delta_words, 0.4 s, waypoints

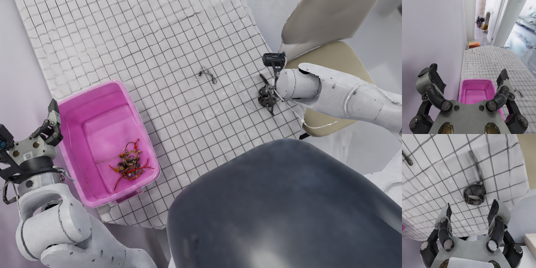R 243 962 321, -10 97 21, 99 9 7, 87. L -361 552 145, -43 12 90, 90 0 43, 121. Camera 1043, 0 98 18, 100 0 0

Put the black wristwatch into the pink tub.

R right 8 down 8 away 2 cw 2 open 1 L right 1 up 1 away 1 tipaway 0
